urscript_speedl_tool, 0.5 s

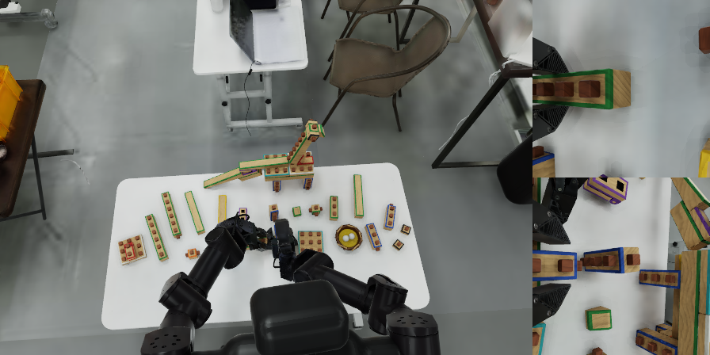R 27 1411 479, -10 71 70, 99 0 15, 46. L -20 1444 444, 50 86 7, -14 0 99, 31. Camera 1464, -1 89 45, 100 1 0

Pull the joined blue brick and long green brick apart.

speedl(in_tool([-0.001, 0.004, 0.002, -0.01, -0.01, 0.00]), a=5) # right
rq_move(255) # right
speedl(in_tool([0.000, 0.001, 0.000, 0.00, 0.00, 0.00]), a=5) # left
rq_move(255) # left
